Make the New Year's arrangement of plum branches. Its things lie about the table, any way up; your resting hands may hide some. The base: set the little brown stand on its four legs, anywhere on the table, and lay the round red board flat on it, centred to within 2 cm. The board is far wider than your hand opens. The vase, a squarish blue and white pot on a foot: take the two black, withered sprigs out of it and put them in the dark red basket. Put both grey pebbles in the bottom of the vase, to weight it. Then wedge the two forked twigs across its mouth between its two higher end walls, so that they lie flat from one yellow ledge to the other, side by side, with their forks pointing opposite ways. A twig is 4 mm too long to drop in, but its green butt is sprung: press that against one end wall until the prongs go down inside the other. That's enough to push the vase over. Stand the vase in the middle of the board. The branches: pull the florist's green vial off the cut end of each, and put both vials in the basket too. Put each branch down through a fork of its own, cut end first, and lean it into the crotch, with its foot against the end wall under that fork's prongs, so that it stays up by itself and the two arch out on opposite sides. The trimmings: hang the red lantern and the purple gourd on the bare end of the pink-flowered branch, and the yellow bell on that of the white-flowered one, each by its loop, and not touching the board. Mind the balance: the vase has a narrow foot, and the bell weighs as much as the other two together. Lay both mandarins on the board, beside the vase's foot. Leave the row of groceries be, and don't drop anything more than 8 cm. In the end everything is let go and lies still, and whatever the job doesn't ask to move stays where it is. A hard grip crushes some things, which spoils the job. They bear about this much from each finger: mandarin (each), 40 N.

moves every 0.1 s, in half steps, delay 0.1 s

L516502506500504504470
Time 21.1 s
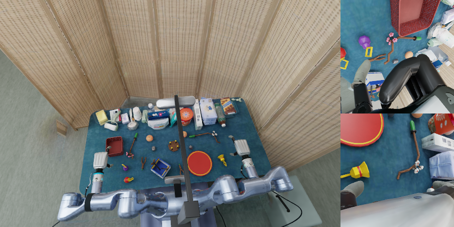C558 R599790365452577541496451587105e623716290 L396790348545576547486454588105e387716271

L529502511499510508470
L564506525501520512491
L585512533500528518500
L607516539500534520500
L609518539500534522500
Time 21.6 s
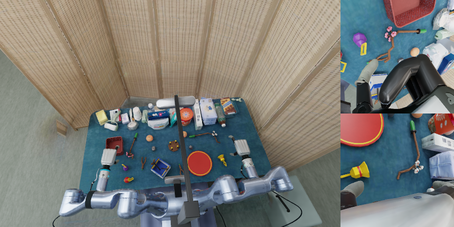C558 R599790365452577541496451587105e623716290 L412792354540583539510453588075e388718277

L615520540498536522500
L614522542498536522500
L616522542500536522500
L614524542500536524500
L612524541500534522500
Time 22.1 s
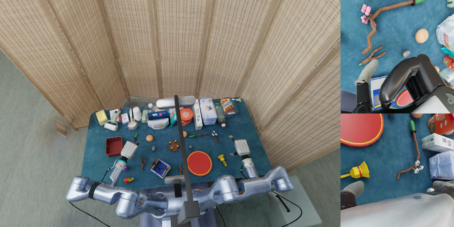C558 R599790365452577541496451587105e623716290 L440798365530592527548461579075e392721293

L611524539500534522500
L611526539500534524500
L610526541500534524500
L612528541500536524500
L612530543499536526500
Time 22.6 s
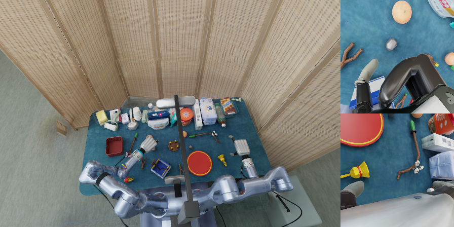C558 R599790365452577541496451587105e623716290 L468805375516597519577476559075e403723311

L610532543499536526500
L612534543499536526500
L602534540500532524500
L595532538502530522500
L565524529502522518500
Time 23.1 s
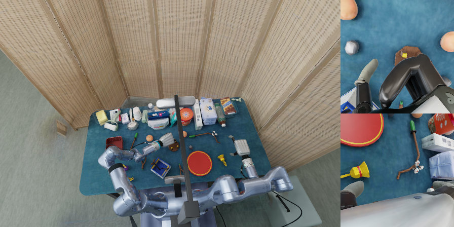C558 R599790365452577541496451587105e623716290 L495814386500599516594495533075e422723327

L542518520503514512500
L517512510501508506500
L506504503
hold
hold
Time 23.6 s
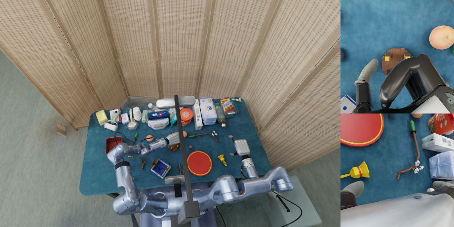C558 R599790365452577541496451587105e623716290 L500816388495598517596500527075e431724331

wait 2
L498506502
L498512500
L500522500
L500532498
L498536500
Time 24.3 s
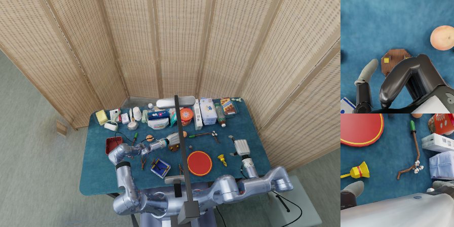C558 R599790365452577541496451587105e623716290 L500820388495598517596500526075e432726331

L498536498
L498526500
L500518498
L500508500
L500504498
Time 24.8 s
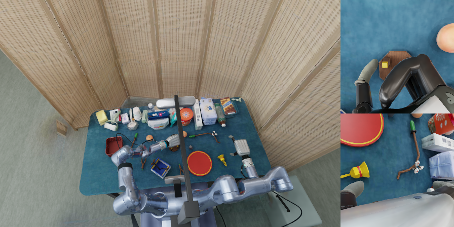C558 R599790365452577541496451587105e623716290 L500825388495598517596500526075e434731331

L500502500500500500460
L500502500500500500460
L500502498500500500460
L500502498500500500460
L500502498498500500460
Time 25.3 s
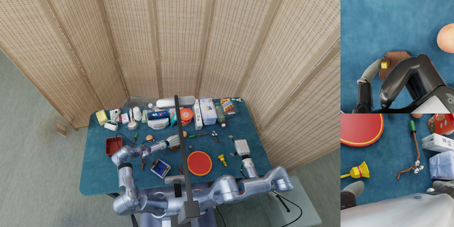C558 R599790365452577541496451587105e623716290 L500825388495598518596500526056e434731331

L500492498
L500482500
L500462502
L502448504
L502454504
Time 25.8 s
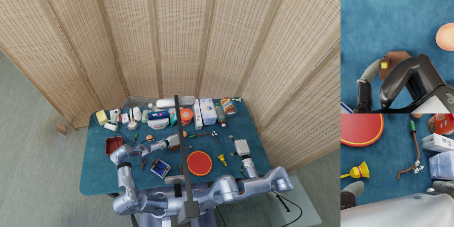C558 R599790365452577541496451587105e623716290 L500820388495598517596501526056e432727331

L502466502
L502482500
L502492502
L502496502
L502496502
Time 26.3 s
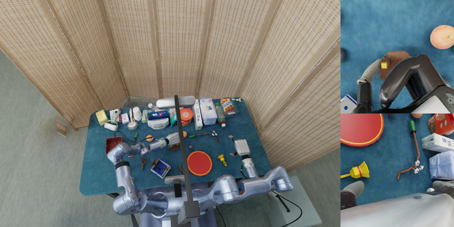C558 R599790365452577541496451587105e623716290 L500816388495599516596501526056e431723331

L500496502
L500496502
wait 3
R482500502500494504500 L506498499494496495490
R464498502501488508500 L511496495487492493490
R423498506502476516500 L521492490469482485490
